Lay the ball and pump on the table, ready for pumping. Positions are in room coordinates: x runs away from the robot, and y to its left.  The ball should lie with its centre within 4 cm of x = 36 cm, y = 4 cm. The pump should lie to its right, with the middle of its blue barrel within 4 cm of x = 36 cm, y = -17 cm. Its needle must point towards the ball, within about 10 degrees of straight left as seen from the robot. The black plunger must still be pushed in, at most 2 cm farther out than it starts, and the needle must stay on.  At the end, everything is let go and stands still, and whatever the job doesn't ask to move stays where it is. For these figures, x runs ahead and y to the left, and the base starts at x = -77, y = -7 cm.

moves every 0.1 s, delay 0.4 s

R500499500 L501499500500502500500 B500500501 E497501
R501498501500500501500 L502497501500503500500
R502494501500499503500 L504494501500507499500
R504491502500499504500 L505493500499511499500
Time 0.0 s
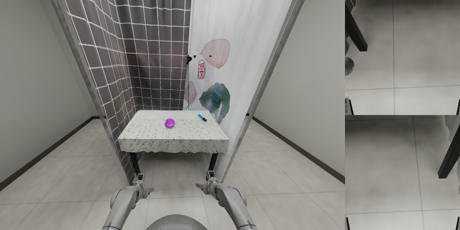C529 R561711352500585553600501499119e551608231 L448715348498587549600503499119e437608231 E500530

R506488503499498505500 L505490500499515499500
R506485503499498506500 L507486502499518499500
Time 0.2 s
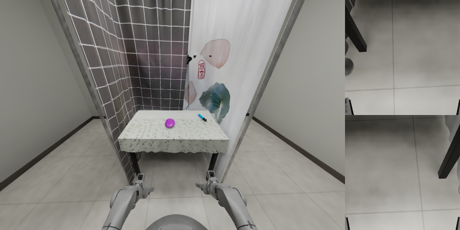C529 R561711352500585553600501499119e551608231 L448714348499587549600503498119e436608231 E500530

R509481506499498505500 L505484503498519499500
R508481506499498505500 L504484503498519500500
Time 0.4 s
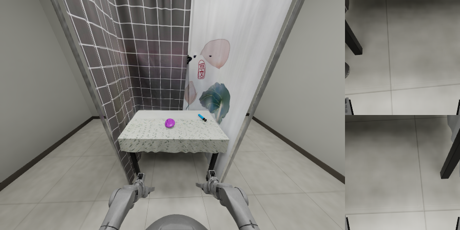C529 R561710352498585553600503499119e552609231 L449713348502587549600502494119e435608231 E500530

R508480507498497505500 L504483504499519500500
R508479507498497505500 L505484504499520500500
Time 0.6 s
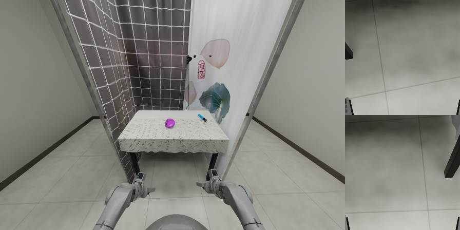C529 R563707352493585552600507501119e555609232 L452711348510588547598500480119e427606233 E500530

R509478508498497504500 L504483506499520501500
R508479507498497503500 L504482507499519501500
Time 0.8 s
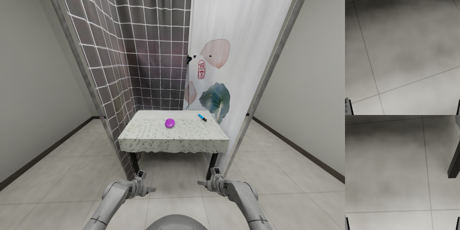C529 R564704353489585551599511502119e558609233 L454708348517588544594499467119e420604237 E500530

R509479508498498502500 L505481508499519501500
R509479507498498502500 L505481508499519501500
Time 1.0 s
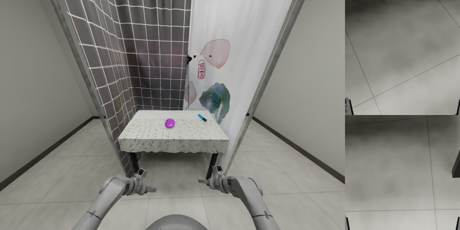C529 R565700354485586549599515504119e562610236 L456705348523589540589497454119e413600241 E500530

R508479507498497502500 L504481509499519502500
R509479507498497501500 L503481510499520502500
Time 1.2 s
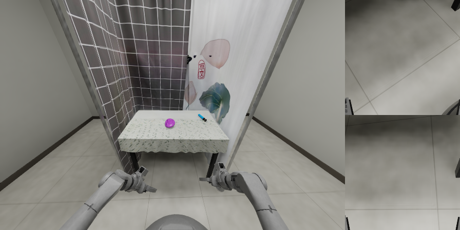C529 R567697354482586547598518506119e565610239 L458702348529589535581497442119e407596247 E500530

R509478508498497500500 L502480511500520502500
R512479507498497499500 L502479513501519503500
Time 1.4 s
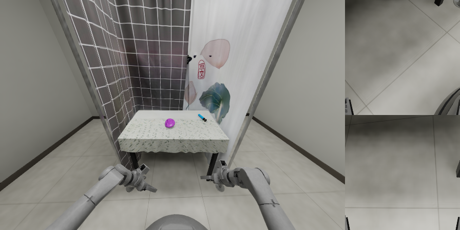C529 R568693355480587545598519507119e568610242 L460699348533590529572496431119e403592253 E500530

R516480505496497498500e556481518 L504479511501519503500
R520480506496497497500e549479521 L505479512500519503500
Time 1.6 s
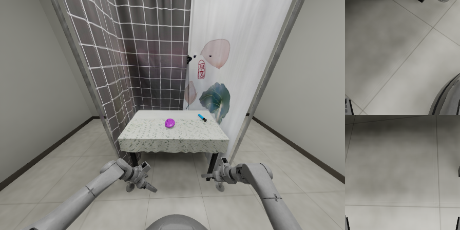C529 R569689356477587543597521509119e572609244 L462696348537590522561494421119e400588259 E500530

R521479508497497496500 L505479511500519503500
R519479509498498496500 L506478513501519502500
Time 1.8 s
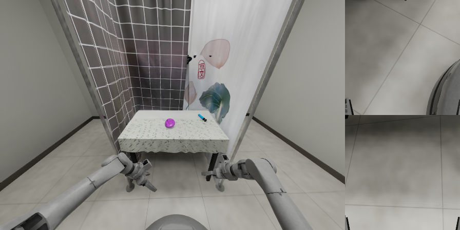C529 R569685357475587542597523510119e579607247 L464693348538591516550494413119e398583265 E500530

R514480507497498496500 L507479511502519503500
R513480507497497496500 L508479511502519503500e503475531
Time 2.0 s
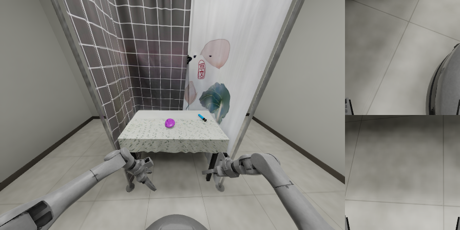C529 R570682357474588538596524512119e589604250 L465689348539592509537494407119e398580271 E500530

R516479509498497496500 L509479510501520503500e504473533
R515479508498498496500 L505474516502519503500
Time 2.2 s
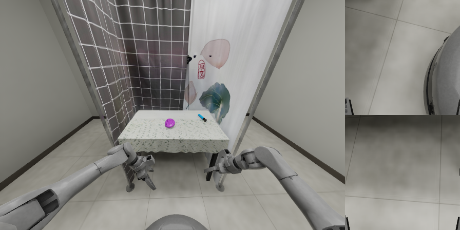C529 R573678359475590536597522513119e596600254 L467686349538592503524493403119e399577277 E500530

R514479508497498496500 L508475514503519503500
R513479508497498496500e520472521 L511478509503520503500
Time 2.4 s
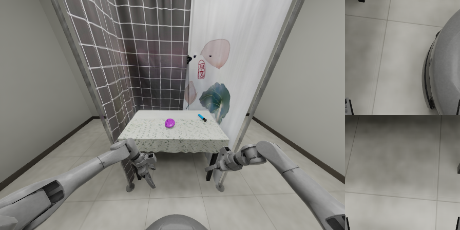C529 R574674359475591533597521515119e601596258 L469683349536593498510494401119e399573282 E500530

R515476511498498496500 L511479508503520503500e511475527
R516475513499498495500 L511479508502519503500e511470528
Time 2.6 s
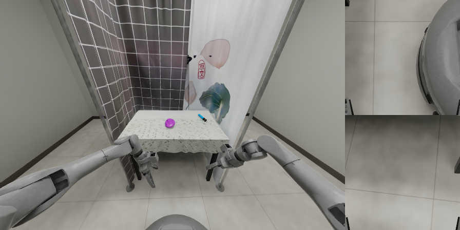C529 R576671360477592531597519517119e606592262 L470679350534594493496493400119e401569288 E500530

R512476510498498496500 L509473516504519503500
R512476510498498496500 L512474513504519502500
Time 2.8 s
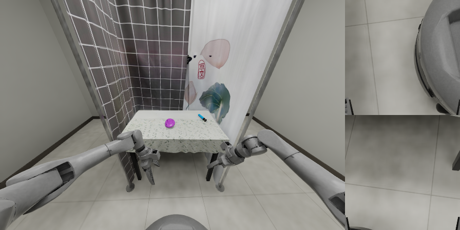C529 R577668360478594527597518518119e609588266 L472675351530595489483494402119e403566293 E500530

R514475511498499495500 L514475509504519502500
R513474512498499495500 L513475510504520503500e516465523
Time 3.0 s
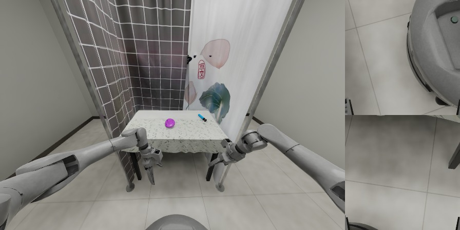C529 R580664361480595525597515519119e612583270 L474673350526595485469494405119e405562298 E500530

R513473513498498496500e509465521 L513474510504520502500e518465522
R513471515499498496500 L514471514505519502500
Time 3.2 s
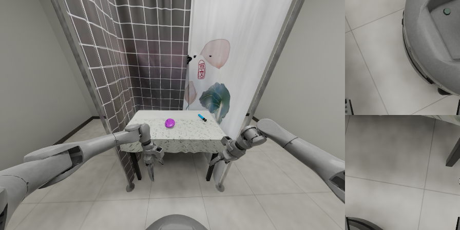C529 R580661361481596522597514521119e614579273 L475670352522596485459495409119e407557302 E500530

R511468518500499496500 L514473511505519502500
R510471514499499496500 L514476507505520502500
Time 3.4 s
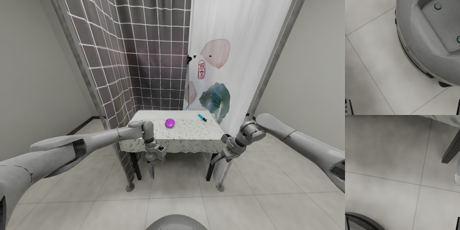C529 R583657361485597518597511522119e616573277 L478665352517597483444495417119e411550307 E500530

R510470515498499496500 L514475507505520502500
R508469516498499497500 L514474507506520502500
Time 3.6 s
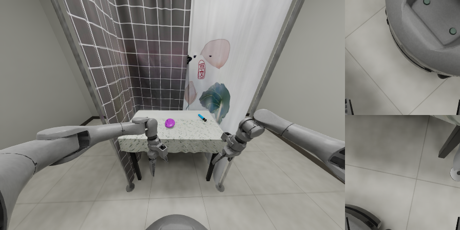C529 R585654362487598515597509524119e617567281 L480661353513598483433496425119e414544311 E500530

R505466519500499498500 L515474507506520501500
R504468517499498498500 L514475507506520502500
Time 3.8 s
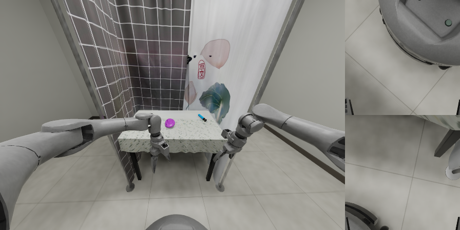C529 R587651363490599512597507525119e618561285 L482656355509598485424497435119e417540314 E500530

R505471513498498497500 L514475507506519502500e516470506
R507467519499499497500 L515473507507519501500e515468504
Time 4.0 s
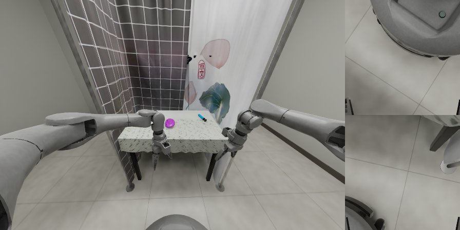C529 R589648363493599508597504525119e618554289 L485652355506599487416498446119e420535316 E500530

R505470516498499498500 L518469508508519500500
R506470516499498497500 L518469507508519501500
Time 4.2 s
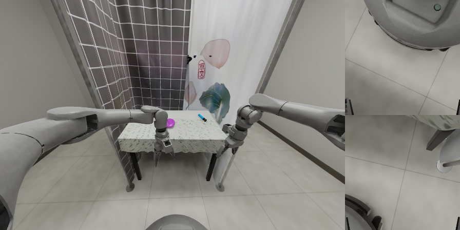C529 R591643364495600506596504526119e617547292 L488647356504599490409499458119e423531317 E500530

R502477514 L512479505506513501500
R501485510500499499500 L507487503503507500500e510476500
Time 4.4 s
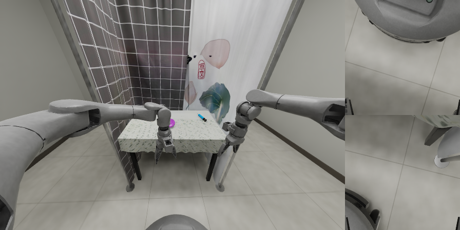C529 R592640365497600503596502527119e616542295 L489645357501600492406498467119e425527318 E500530

R503494503e494484505 L503493503502505500500e511475499
R501493504 L505488506503504500500
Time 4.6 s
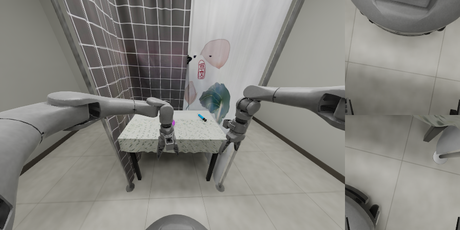C529 R594636366498600500596502527119e614534299 L493639358501600497402500480119e427521318 E500530

R498492507 L505491503502503500500
R498495503500500500500 L504495499501503500500
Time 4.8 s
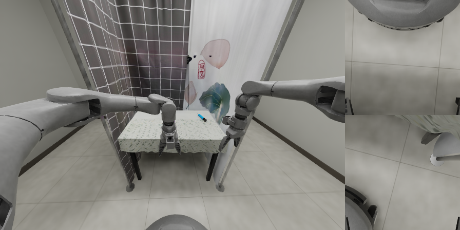C529 R594631368499600500596501528119e612529301 L495634359500600502400500491119e429517318 E500530

R500497501e494486504 L503495500e511480498
R501497500e494483504 L503496501501502500500e514476497
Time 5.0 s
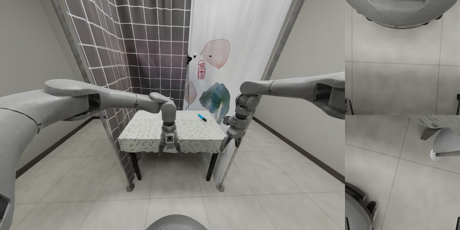C529 R595631368500600498596501528119e611527302 L496633359500600503400500493119e431513318 E500530

R496491508501499500500 L505490505503503500500
R496494505 L504493502502502500500
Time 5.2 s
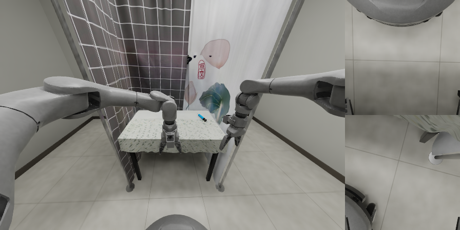C529 R595630369500600499596500529119e610525302 L497632360500600504400500495119e431512318 E500530

R502498501 L502497500
R502499500e495487502 L501498501501501500500e511485497
